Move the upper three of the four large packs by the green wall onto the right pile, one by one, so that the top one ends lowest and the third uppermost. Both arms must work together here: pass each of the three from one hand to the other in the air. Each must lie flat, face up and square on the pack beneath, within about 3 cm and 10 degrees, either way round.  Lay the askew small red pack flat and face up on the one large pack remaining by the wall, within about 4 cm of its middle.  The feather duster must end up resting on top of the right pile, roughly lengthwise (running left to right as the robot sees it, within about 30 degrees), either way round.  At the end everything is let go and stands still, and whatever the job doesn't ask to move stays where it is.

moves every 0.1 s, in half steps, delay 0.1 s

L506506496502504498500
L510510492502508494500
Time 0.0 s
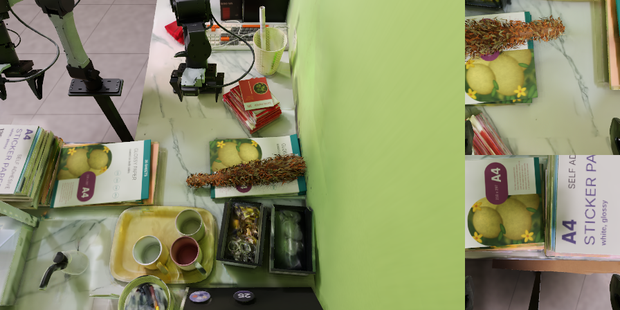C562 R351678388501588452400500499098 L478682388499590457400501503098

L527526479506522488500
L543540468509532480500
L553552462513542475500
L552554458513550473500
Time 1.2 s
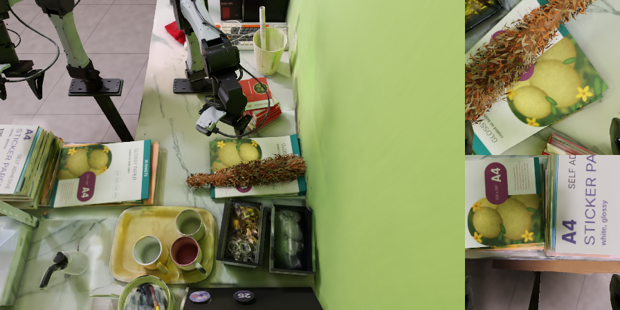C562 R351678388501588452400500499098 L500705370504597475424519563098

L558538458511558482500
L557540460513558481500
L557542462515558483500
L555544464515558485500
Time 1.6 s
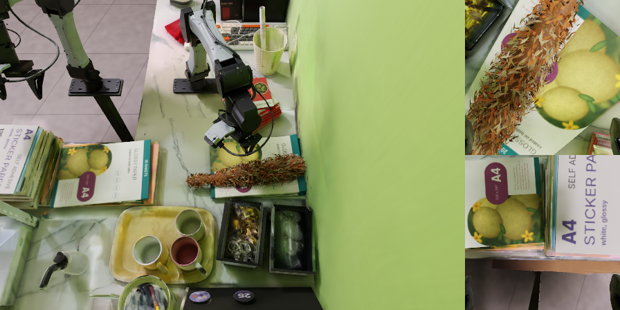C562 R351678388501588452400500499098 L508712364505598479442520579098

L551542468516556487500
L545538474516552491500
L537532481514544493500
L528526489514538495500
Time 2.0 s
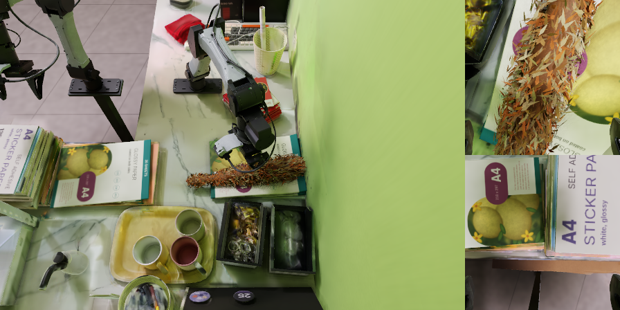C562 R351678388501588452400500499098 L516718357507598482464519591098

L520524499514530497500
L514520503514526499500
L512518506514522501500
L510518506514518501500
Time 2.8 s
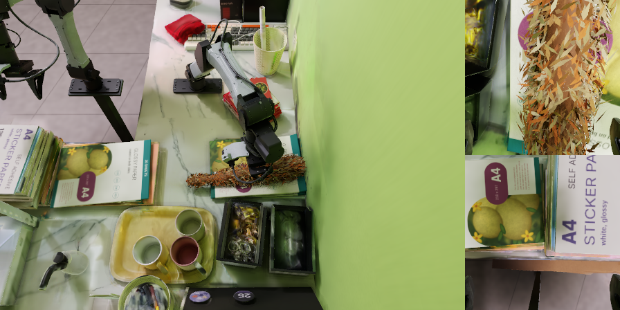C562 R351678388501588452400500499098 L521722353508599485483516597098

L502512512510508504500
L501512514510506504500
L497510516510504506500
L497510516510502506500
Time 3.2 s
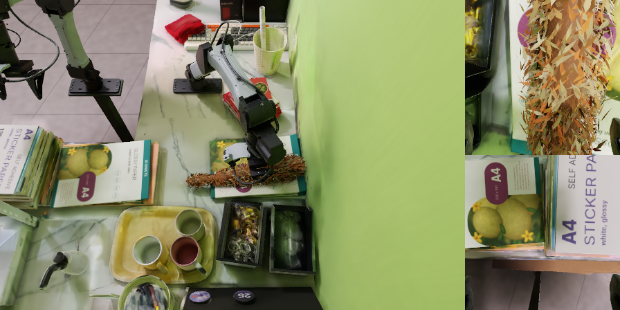C562 R351678388501588452400500499098 L521723352508599485486516598098

L497510516510502506500
L497510516508502506500
L499510514508502504500
L498506510506500504500
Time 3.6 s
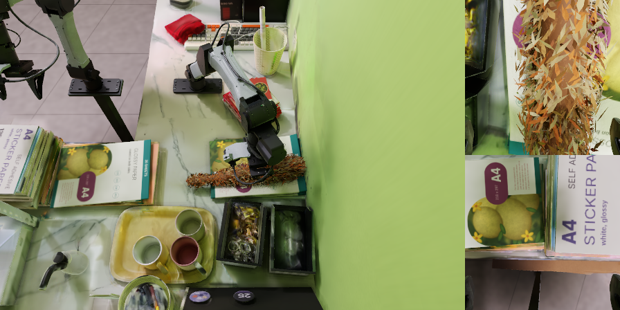C562 R351678388501588452400500499098 L521723354507599488486513598098

L496504506
hold
hold
hold
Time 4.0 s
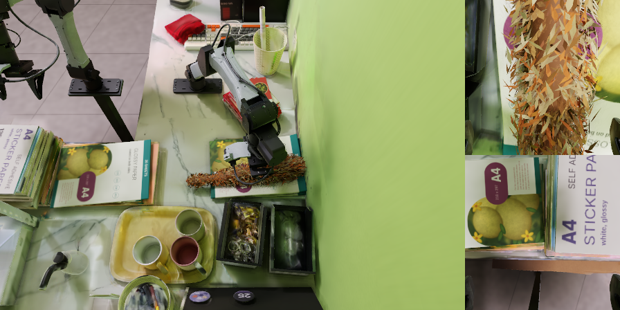C562 R351678388501588452400500499098 L521724355506599490486510598098

hold
L498514498502500502500
L498530500506500504500
L496560500514502507500
L494586502520502511500
L492576502518502509500
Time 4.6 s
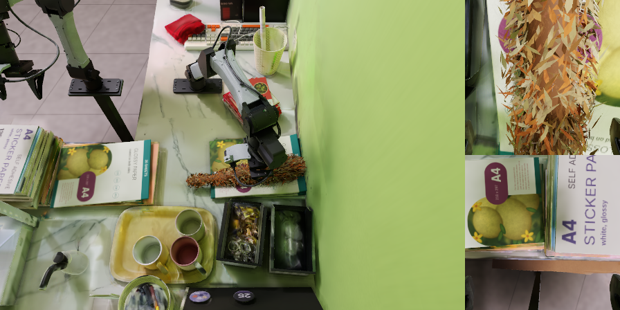C562 R351678388501588452400500499098 L521731355503600495486505599098

L492564502512502508489
L494550500506502504489
L496548498502502502482
L496558498502502502488
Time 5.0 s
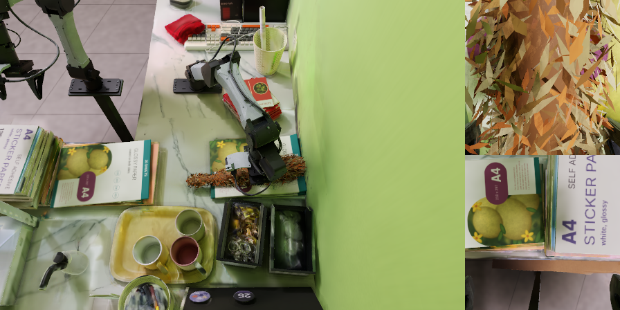C562 R351678388501588452400500499098 L521739356500600501486499599083

L496546496500502500493
L498532492
L498518492498502500460
L498512494498500500460
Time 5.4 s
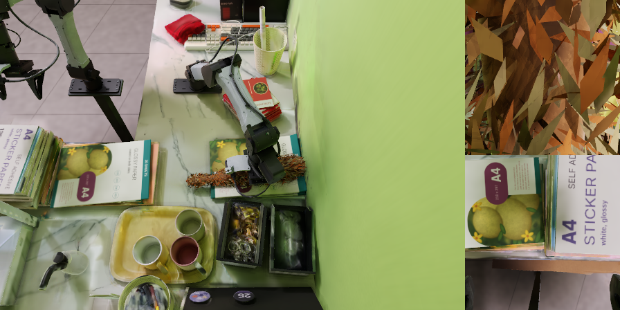C562 R351678388501588452400500499098 L521744356500600502486498599059

L496512496500500500460
L496512496500500500476
L498510498500500500478
L498510498500500500478
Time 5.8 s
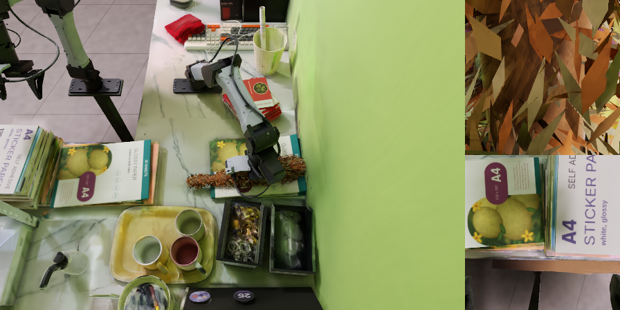C562 R351678388501588452400500499098 L521744356500600502486498599042

L498508498500500500478
R502500500496496500500 L494498502
R504502500494492500500 L490486506
R512502500484482501500 L479460517
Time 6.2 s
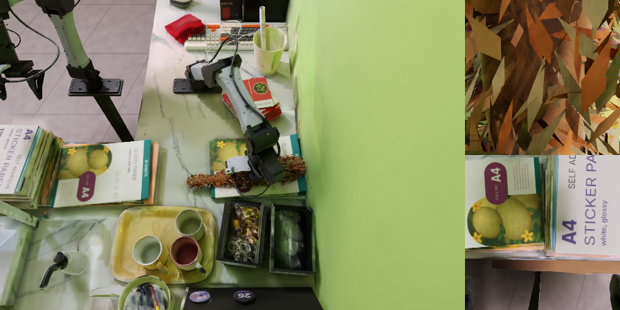C562 R351680388501588453400500498098 L521745356500600501486499599042

R518496499476474501500 L467434527
R520490499474472499500 L461424532
R520484495470470501495 L451408540500498502490
R522486489468468501495 L448396546
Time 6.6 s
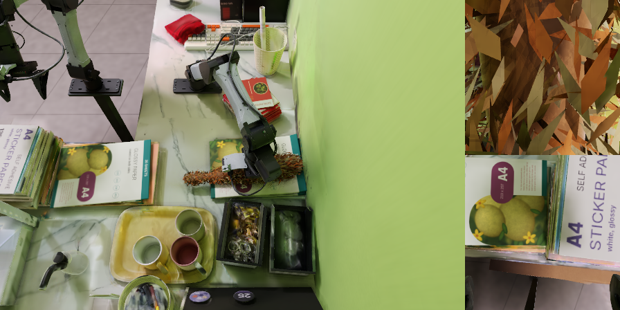C562 R353681389505584446401499488097 L516742358499600503487497599042

R520490491474472501500 L458404544496496498490
R522486489474472501500 L452406548494496498490
R522484489472472503500 L444412552492494498490
R518488491478478501500 L456430544494494498490
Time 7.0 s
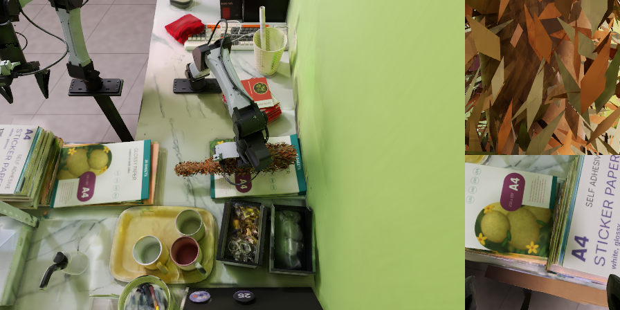C562 R354682389511578439403496477094 L509733365499600503486497599042

R518488493476476503500 L453426540492494498490
R518484491474474503500 L451424540490494496490
R518488493476478503500 L455436540492496498490
R520486495474476503495 L450428542490496498490
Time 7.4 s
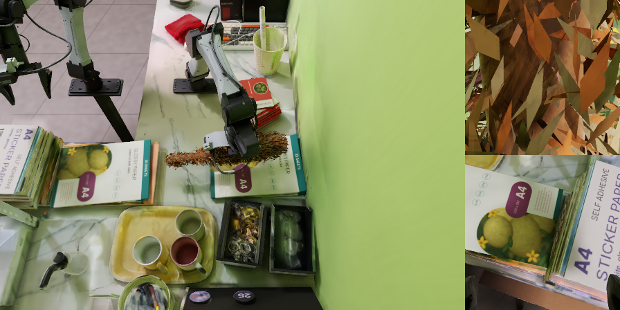C562 R356682389515573434405492469094 L502727371500600502485498599042

R520484493472474505495 L450422544488494496490
R518486495474476503500 L452432546490494498490
R520484493474474505500 L444432552492494498490
R522484493472474507500 L440438558492494498490
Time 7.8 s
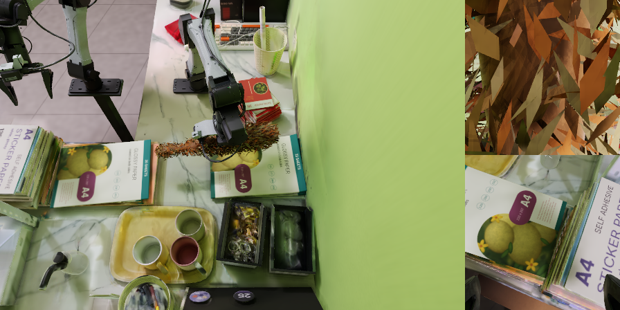C562 R357683388520567429409486462089 L495720375501600497485503599042

R522486495472476507500 L444448558496494500490
R520486497472474507500 L440456562496494500490
R520484495470474507500 L438466564498492500490
R520484495470474507500 L438476566498492502490
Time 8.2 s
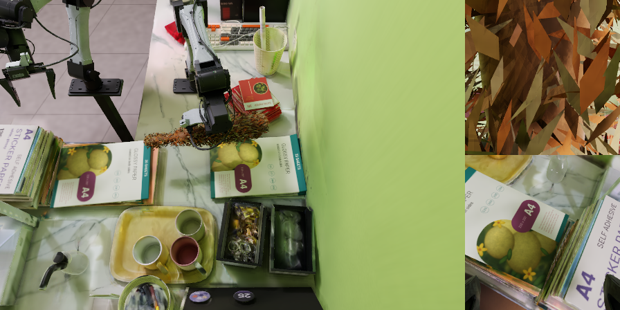C562 R359683388524560424413478455089 L486717383501600497484503599042

R522486495468472509494 L436476566498492502490
R522482497468472509494 L436476566496490500490
R522480497468474511500 L438478562498490500490
R522482497468472511500 L436480564498490502490
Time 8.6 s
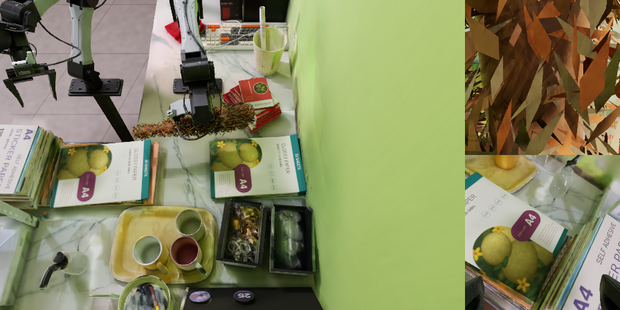C562 R361684388529553420419469450084 L475717392501600498484502599042

R522482497468472511500 L438480564498488502490
R518484497472478509500 L454482556498490502490
R520484497472478509500 L452482556498490502490
R520482499472478511500 L450484556498488502490
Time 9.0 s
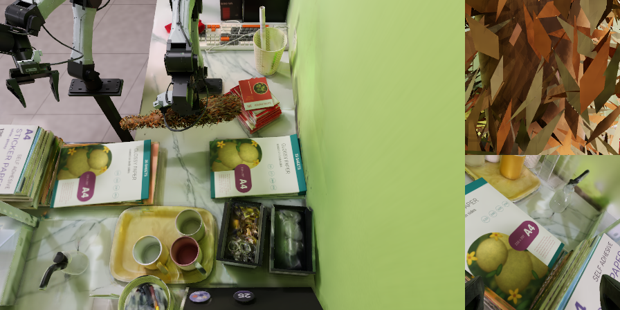C562 R363684388534546418426459446084 L466717399500600498483502598042

R520484499470476511495 L444492562500488502490
R520484501470476513495 L442496564500490502490
R520486501470476513500 L450510560500488502490
R520484501468476513500 L454522556500486500490
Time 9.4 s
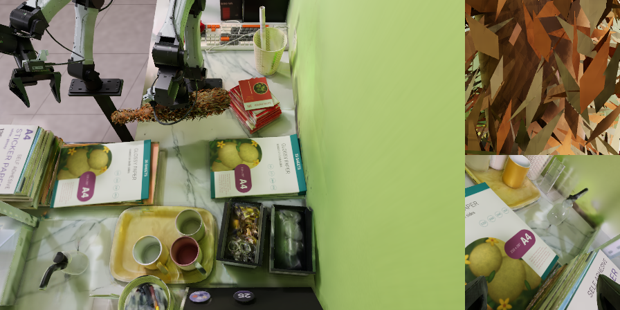C562 R365684388539539416434449445079 L456720408500600500483500599042

R520484501468476513500 L456530550498486500490
R520486503469476515500 L455532540494486502490
R520484503469476515500 L455532532492486502490
R520484503469478515500 L455532528492486504490
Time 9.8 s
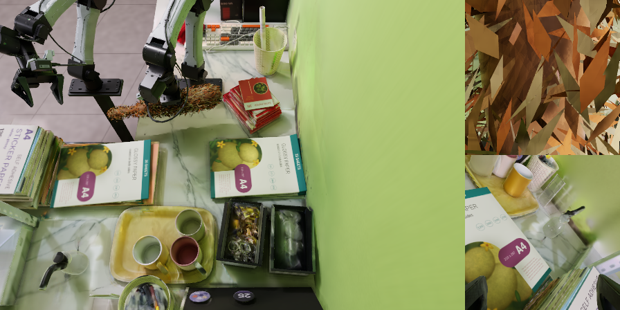C562 R366684388544531416442438447079 L449728417502600505482496598042

R520484503467476517494 L459542522492486504490
R522486505465474519494 L465552515490486504490
R518486505469478517500 L474538507490488506490
R520486505469478517500 L480540495488490506490
